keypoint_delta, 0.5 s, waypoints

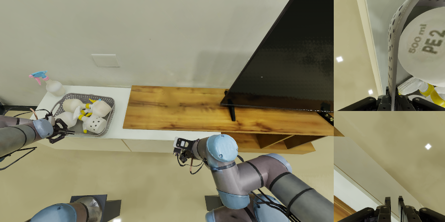R 106 656 177, -21 95 23, -73 1 -69, 14. L -511 698 286, 53 82 22, 12 -33 93, 4. Camera 1177, 2 85 53, 100 -2 0

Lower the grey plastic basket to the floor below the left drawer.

R500500500497500497503500503 L489476487500503493501500501
